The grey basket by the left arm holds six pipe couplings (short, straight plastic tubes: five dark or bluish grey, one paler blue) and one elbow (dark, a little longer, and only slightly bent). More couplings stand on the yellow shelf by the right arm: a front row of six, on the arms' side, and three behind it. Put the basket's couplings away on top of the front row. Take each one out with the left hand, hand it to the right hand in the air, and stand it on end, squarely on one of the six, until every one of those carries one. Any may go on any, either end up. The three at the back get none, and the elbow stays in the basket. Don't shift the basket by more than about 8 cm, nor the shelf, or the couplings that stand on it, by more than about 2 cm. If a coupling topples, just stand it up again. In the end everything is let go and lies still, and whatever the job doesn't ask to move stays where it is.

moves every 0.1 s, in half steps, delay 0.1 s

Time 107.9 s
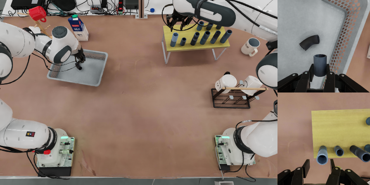C569 R549686413500600500600500507050e613604312 L404739403498597524490476597030e380597307

R480484481500500516500 L538438477496560499490
R471484478500500521506 L551454485497576497490
R467486477499500526506 L562460492498586496490
R462484474500498528513 L575456498501594496490
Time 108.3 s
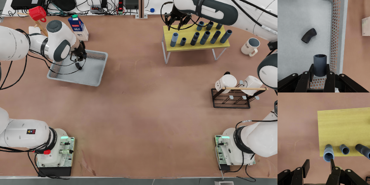C569 R544684412492600499600508505056e613603311 L411731399508597521526478594030e379593299

R462484471501498530508 L585448501504598495490
R459482468501498530509 L597438506509602495490
R457482467503498528500 L604432509514602493490
R456480466503498528500 L607430509518602491490
